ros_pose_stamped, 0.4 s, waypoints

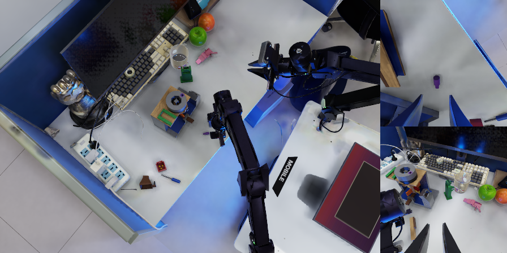R 341 -204 284, 84 27 -47, 30 -95 -1, 15. L 369 -3 51, 20 16 -97, -63 78 0, 31. Camera 269 337 1332, 14 -23 -96, -86 -50 0
right_pose: {position: {x: 0.3408, y: -0.2043, z: 0.2841}, orientation: {x: -0.847, y: -0.126, z: -0.510, w: 0.082}}
right_gripper: {position: 0.0153}
left_pose: {position: {x: 0.3688, y: -0.0033, z: 0.0508}, orientation: {x: -0.328, y: 0.936, z: 0.045, w: 0.121}}
left_gripper: {position: 0.0306}

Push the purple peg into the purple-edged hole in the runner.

right_pose: {position: {x: 0.3406, y: -0.2043, z: 0.2841}, orientation: {x: -0.847, y: -0.126, z: -0.509, w: 0.083}}
right_gripper: {position: 0.0156}
left_pose: {position: {x: 0.3790, y: 0.0039, z: 0.0132}, orientation: {x: -0.330, y: 0.935, z: 0.043, w: 0.122}}
left_gripper: {position: 0.0300}
